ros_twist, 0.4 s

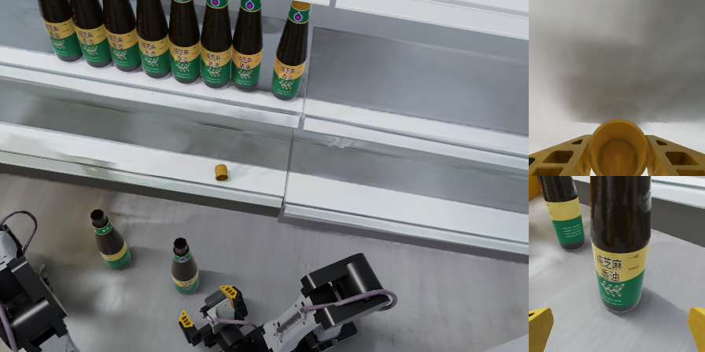R 159 -4 94, 95 20 -25, 21 -98 0, 93. L 298 361 27, -42 5 -90, -13 -99 0, 33. Camera -130 81 1108, 46 -30 -84, -41 -91 10

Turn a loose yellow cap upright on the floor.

right_twist: {linear: {x: 0.000, y: 0.000, z: 0.000}, angular: {x: 0.00, y: 0.00, z: 0.00}}
right_gripper: {position: 0.094}
left_twist: {linear: {x: 0.000, y: 0.000, z: 0.001}, angular: {x: 0.00, y: 0.00, z: 0.00}}
left_gripper: {position: 0.000}
